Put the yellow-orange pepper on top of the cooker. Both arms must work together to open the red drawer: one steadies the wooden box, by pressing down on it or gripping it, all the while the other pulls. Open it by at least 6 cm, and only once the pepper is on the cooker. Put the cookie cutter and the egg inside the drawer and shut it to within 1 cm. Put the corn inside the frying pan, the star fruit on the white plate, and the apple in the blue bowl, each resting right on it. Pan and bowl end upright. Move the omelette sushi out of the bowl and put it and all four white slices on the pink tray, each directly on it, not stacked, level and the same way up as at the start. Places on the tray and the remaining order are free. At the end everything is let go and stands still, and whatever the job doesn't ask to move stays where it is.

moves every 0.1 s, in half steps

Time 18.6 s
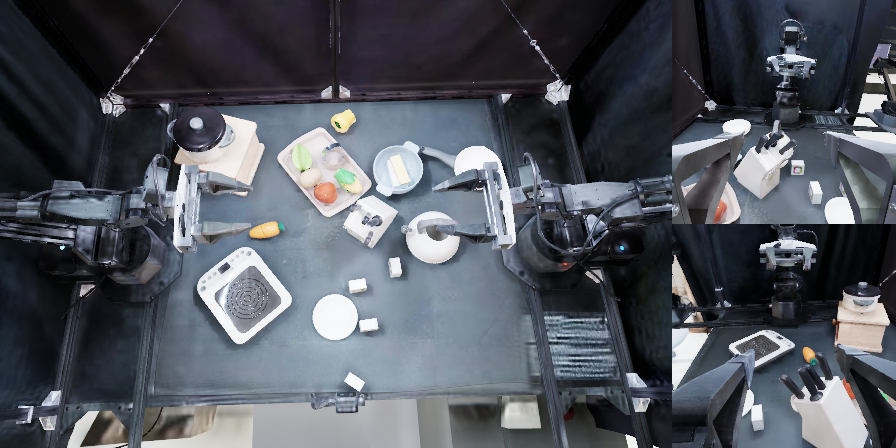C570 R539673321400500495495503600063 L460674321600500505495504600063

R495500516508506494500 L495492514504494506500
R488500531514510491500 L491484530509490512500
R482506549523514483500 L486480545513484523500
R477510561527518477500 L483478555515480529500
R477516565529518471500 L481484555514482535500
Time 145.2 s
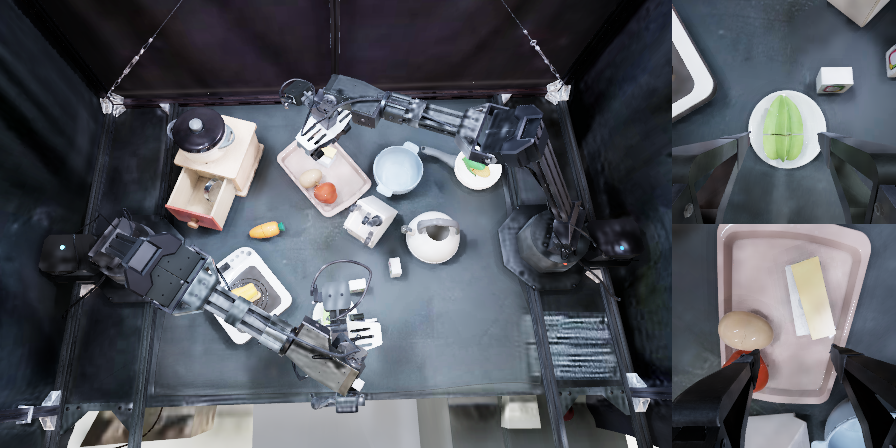C570 R492725376484599501570510571054 L497723278491585552401498486053

R520478415486520501500
R522482413486522501507
R522488421486524499507
R521492431486522499500
R514506455488518497500
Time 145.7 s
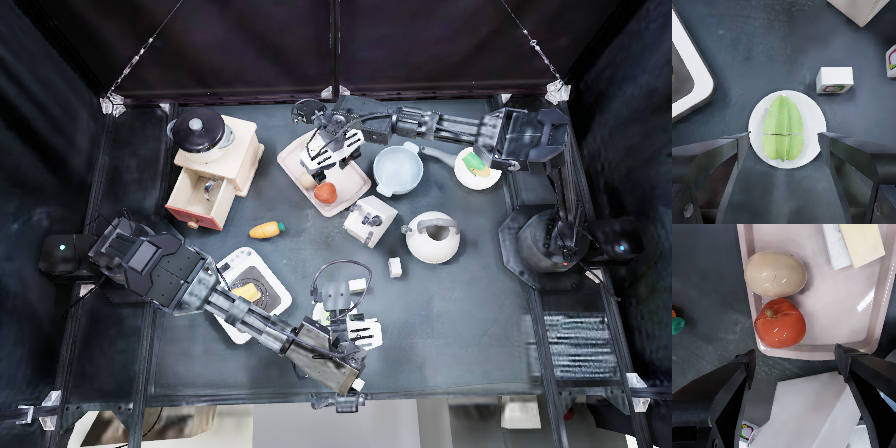C570 R495724360484599494580516557061 L497723278491585552401498486053

R509516472492514498500
R507522484494510498500
R507524488494508496500
R507522488494506496500
R508520490496504496500
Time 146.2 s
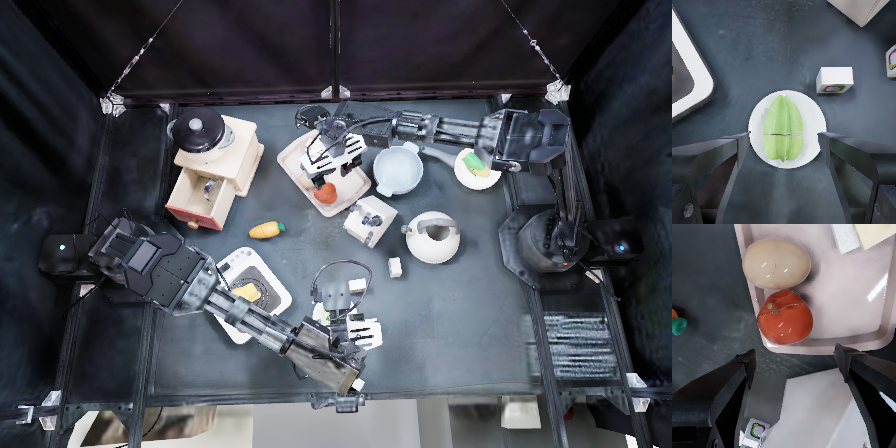C570 R495727357484598491583518552061 L497723278491585552401498486053

R506516492
R498502496498502500500
R494492500500502502500
R494492500
R496494500
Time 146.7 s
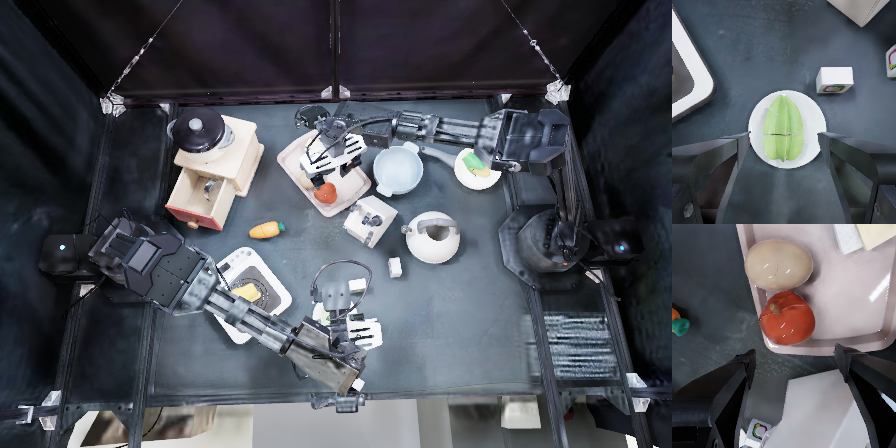C570 R495726357483598491583519552061 L497723278491585552401498486053

R498496498
hold
hold
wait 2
R494528496
R488556493
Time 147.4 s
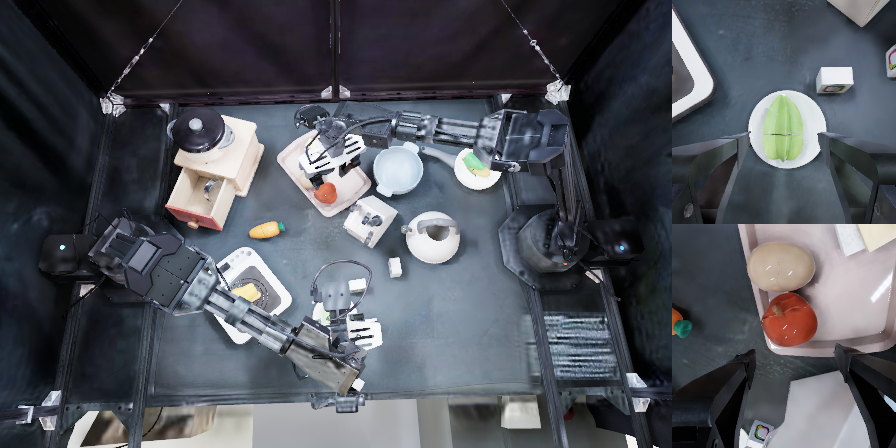C570 R494728358482598492584519551061 L497723278491585552401498486053

R488576491
R495580488
R501568488
R504556490
R506536494498500496460
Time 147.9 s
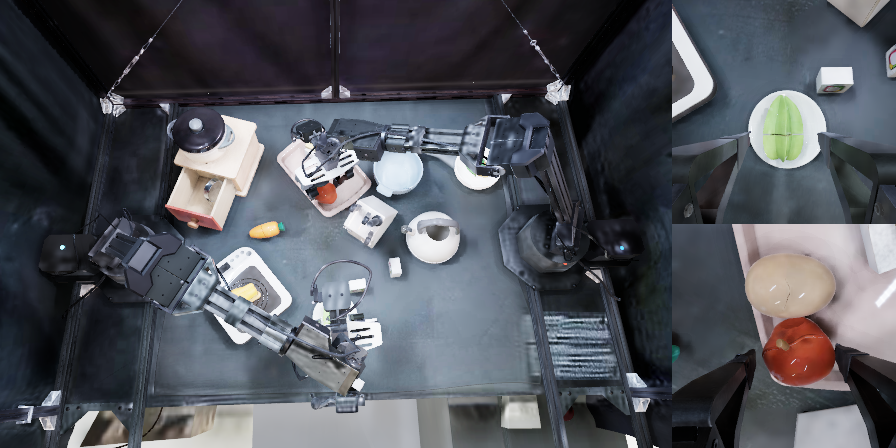C570 R491739356482598492584520551057 L497723278491585552401498486053

R508524496498500496460
R510518494498500496460
R510518494498500496460
R508518496498500496460
R508518496498500496460
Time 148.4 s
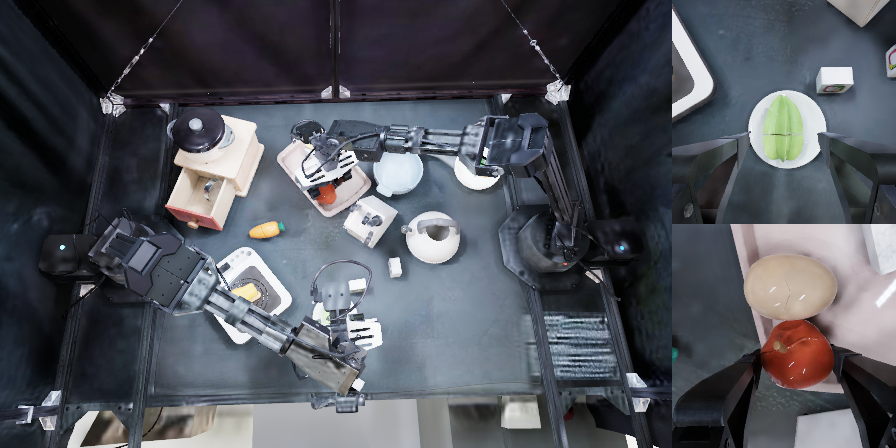C570 R491739356482598492584520551051 L497723278491585552401498486053

R504474498500500500490
R498432500500500504490
R496402500
R494382502502500506490
R498416502
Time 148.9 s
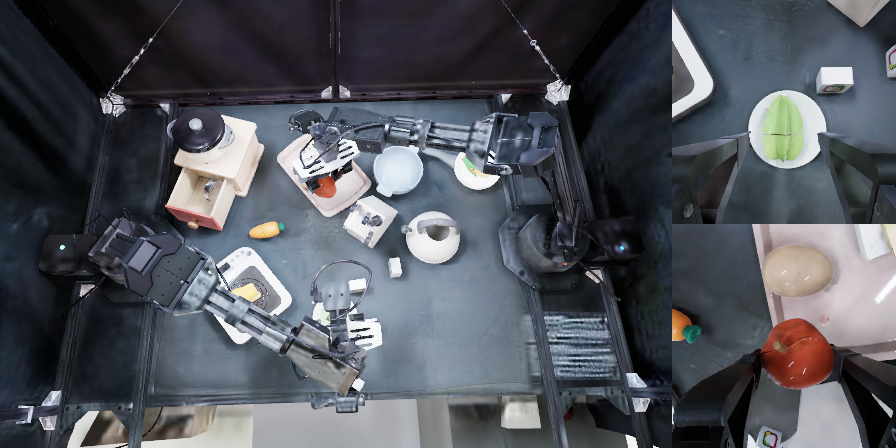C570 R491729356482598491584520551051 L497723278491585552401498486053

R500454502
R502484502
R504494502500500500490
R506500502
R508504500500500498490
R508506500
R508506500
R508506500
R508506500
R508506500
R508504500
R508504500
R508504500
R508504500
R508504500
R508504500
R508504500
R508504500
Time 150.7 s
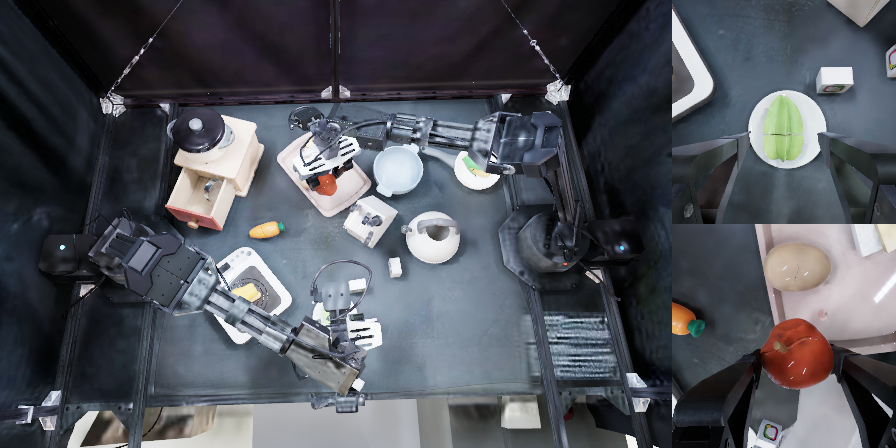C570 R491726356482598491584520551051 L497723278491585552401498486053

R506502500
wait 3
R500496502
R500496502
R500496502
R500496500
R500496500
R500496500
R500494500
R500494500
hold
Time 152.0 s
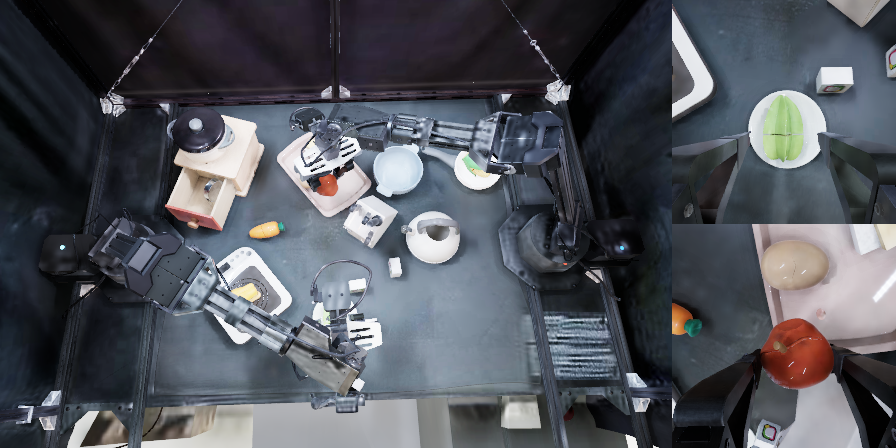C570 R492726356482598491584519551051 L497723278491585552401498486053

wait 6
R527502513498502498490
R555502525
R553500529
R559500531
R569502525
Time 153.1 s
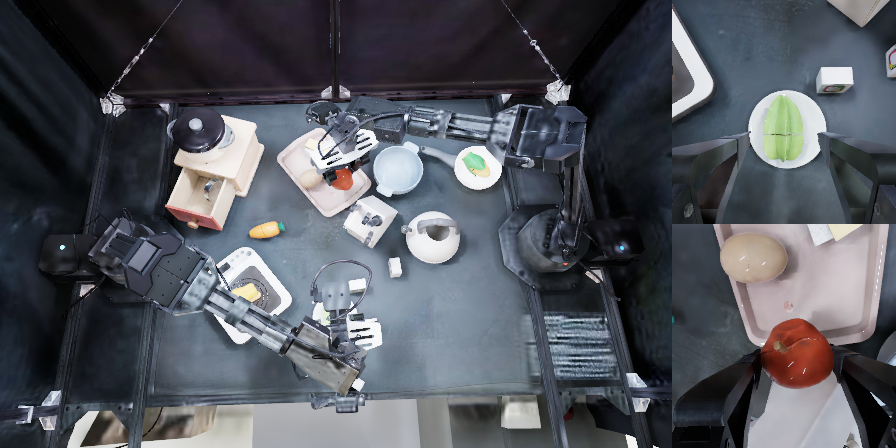C570 R502726360483598491584519551051 L497723278491585552401498486053

R579504524
R555504519
R557506519
R567508517
R579506522
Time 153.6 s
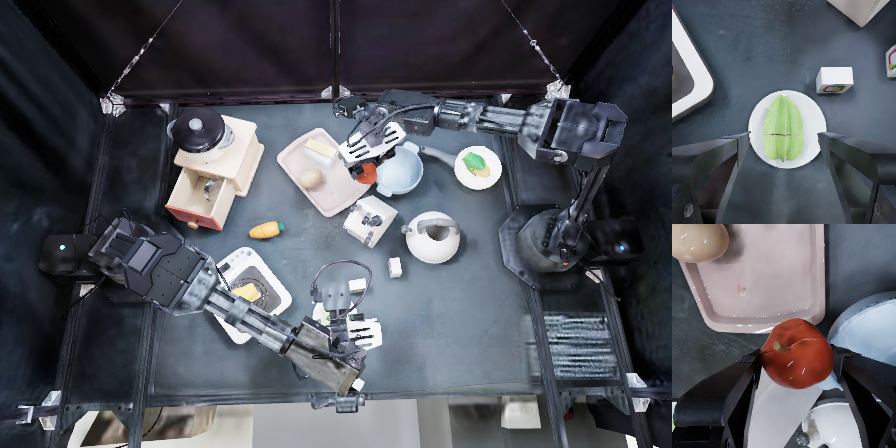C570 R516725363483598491584519551051 L497723278491585552401498486053

R557506521
R557510519
R567514517
R575514520498502496490
R565540519496504496490
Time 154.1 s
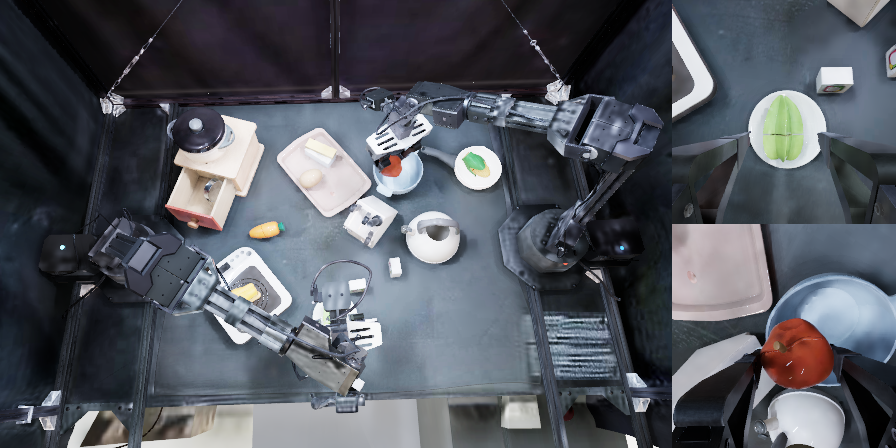C570 R530725368483598492584519551051 L497723278491585552401498486053

R548560510496502496490
R532560506496500496490
R520558501496500496490
R512560499496502496490
R508560498496502494490
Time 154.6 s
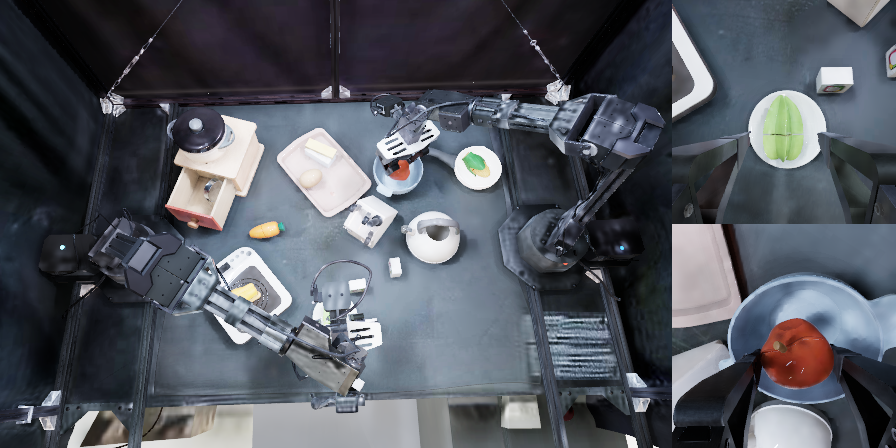C570 R535734369482598492584519550051 L497723278491585552401498486053

R508556498496500494490
R508550498496500494490
R508544496496500496490
R508536496494500496490
R508528496494500494490
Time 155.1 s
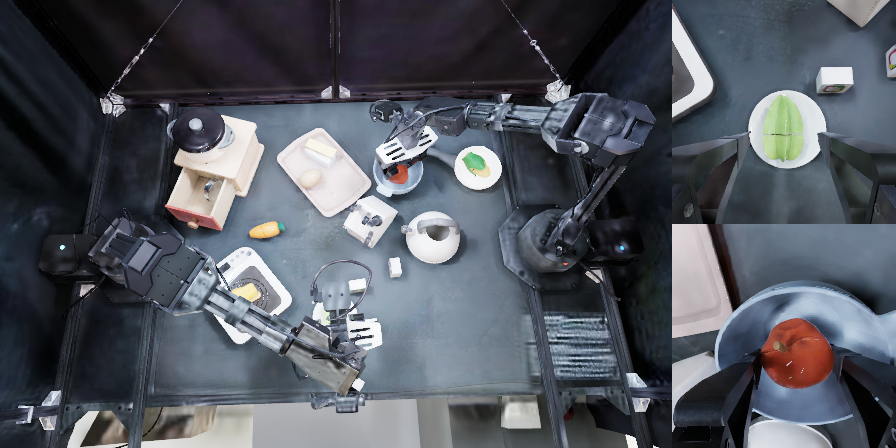C570 R535738369482598492584519551051 L497723278491585552401498486053

R506514494496500496490
R502500494500500500490
R502500494
R502504496
R502510494
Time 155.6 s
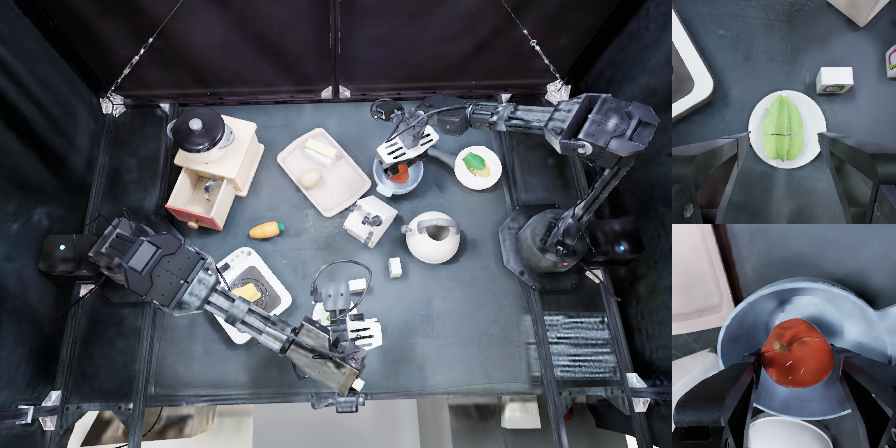C570 R535737369482598492584520551051 L497723278491585552401498486053

R502512496
R502512496
R502512496
R502512496
R502512496
R502512496
R502512496
R502512496
R500506496
R500504496
R500504496
R502504498
R502504498
R502504498
R500504498
R500504498
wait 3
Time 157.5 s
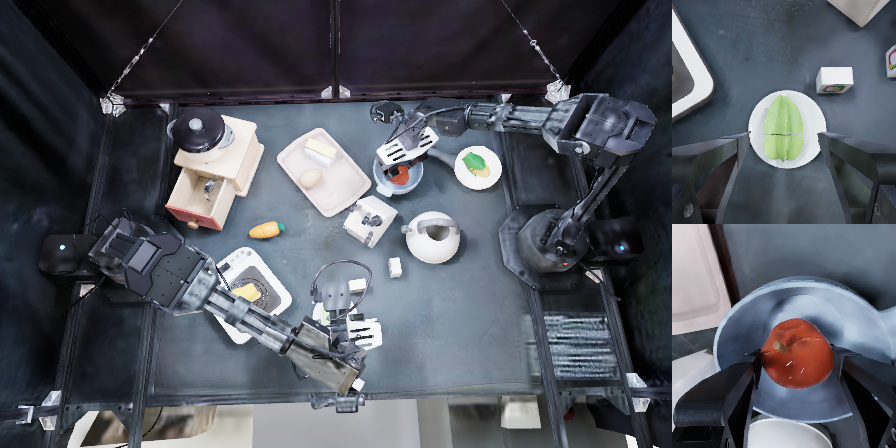C570 R535738368482598492584519551051 L497723278491585552401498486053

hold
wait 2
R500500500500500500514
R500500500500500500506
hold
hold
